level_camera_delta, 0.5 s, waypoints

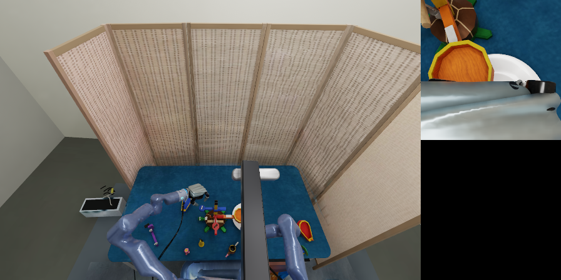R 240 1203 509, -54 83 12, 38 12 92, 3, tips -30 91 125, -28 118 126, -28 83 92, -42 84 79, -72 97 93. L -58 1036 489, 21 88 -42, 79 9 60, 43, tips 18 77 126, 15 140 128, 15 85 84, 29 85 71, 58 99 87. Camera 1302, 0 72 70, 100 0 0

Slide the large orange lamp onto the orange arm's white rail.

R491500500499501502497t500500500i500500500 L500500500500500500506t500501500i500500500l500500500
